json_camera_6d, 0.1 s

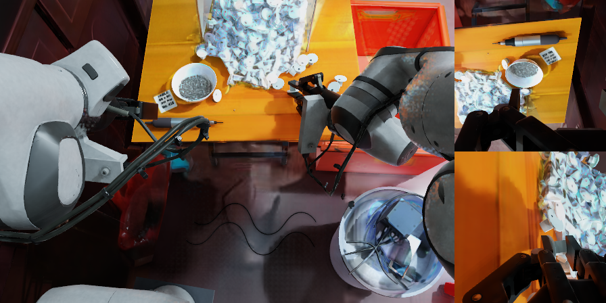R 169 -161 899, -49 -47 74, -1 -84 -54, 23. L -180 -75 630, 14 -8 99, -99 -10 13, 88. Camera 810, -9 -39 -92
{"right": {"position": [0.169, -0.161, 0.899], "rotation": [-0.873, 0.271, -0.406, -0.008, -0.840, -0.542], "gripper": 0.023}, "left": {"position": [-0.180, -0.075, 0.630], "rotation": [-0.089, 0.991, 0.096, -0.986, -0.101, 0.129], "gripper": 0.088}}

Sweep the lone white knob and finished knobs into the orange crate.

{"right": {"position": [0.180, -0.166, 0.899], "rotation": [-0.874, 0.268, -0.405, -0.008, -0.842, -0.540], "gripper": 0.000}, "left": {"position": [-0.180, -0.075, 0.630], "rotation": [-0.089, 0.991, 0.096, -0.986, -0.101, 0.129], "gripper": 0.089}}
